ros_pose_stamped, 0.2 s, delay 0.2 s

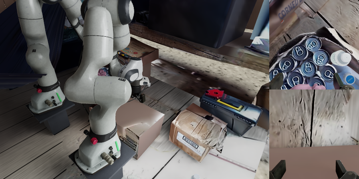R 409 -108 163, 3 0 -100, 4 -100 1, 88. L 521 272 325, 18 -10 -98, -71 -70 -5, 88. Camera -296 -744 921, 61 56 -56, 68 -74 0
right_pose: {position: {x: 0.4091, y: -0.1080, z: 0.1627}, orientation: {x: 1.000, y: 0.021, z: 0.013, w: 0.003}}
right_gripper: {position: 0.0878}
left_pose: {position: {x: 0.5210, y: 0.2716, z: 0.3251}, orientation: {x: 0.917, y: -0.385, z: 0.102, w: 0.013}}
left_gripper: {position: 0.0878}

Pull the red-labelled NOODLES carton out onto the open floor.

right_pose: {position: {x: 0.3732, y: -0.1096, z: 0.1543}, orientation: {x: 1.000, y: 0.023, z: -0.005, w: 0.005}}
left_pose: {position: {x: 0.5211, y: 0.2717, z: 0.3253}, orientation: {x: 0.917, y: -0.385, z: 0.102, w: 0.013}}
left_gripper: {position: 0.0876}
